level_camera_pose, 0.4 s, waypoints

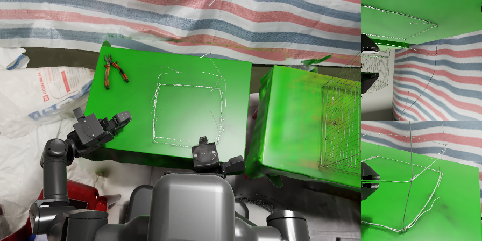R 82 1168 300, -8 50 86, 22 85 -48, 3. L -213 1124 384, 84 1 53, 0 -100 1, 29. Camera 1246, -1 95 31, 100 1 0
R520792325492550586522585452003 L447781346584501553500400501029

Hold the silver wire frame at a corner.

R520789325482549585504587450000 L447781346584501554501400501030
